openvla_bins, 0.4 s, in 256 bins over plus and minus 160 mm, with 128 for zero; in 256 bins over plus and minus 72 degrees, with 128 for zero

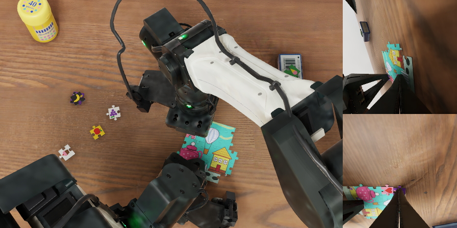R 39 9 902, 4 36 93, 30 -89 33, 0. L 44 84 875, 44 -41 80, -28 78 56, 0. Camera 850, -5 -40 -92

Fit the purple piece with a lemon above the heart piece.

128 126 124 129 128 128 0 128 128 128 128 128 128 0
